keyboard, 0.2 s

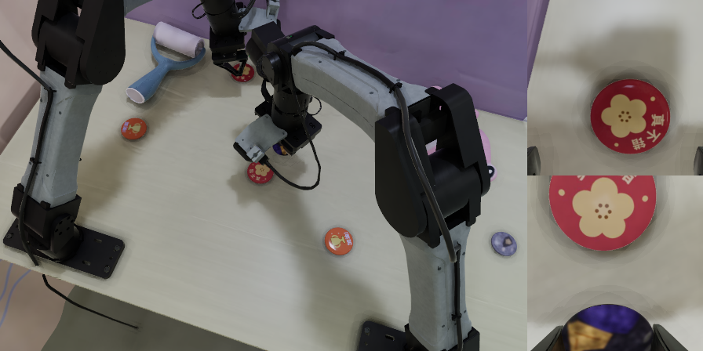R 53 668 394, -1 100 2, -68 -3 73, 43. L -39 660 599, 20 98 5, 3 5 -100, 77. Camera 711, 2 90 44, 100 -2 0

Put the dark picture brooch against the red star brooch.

R> x5 L> a1 w1
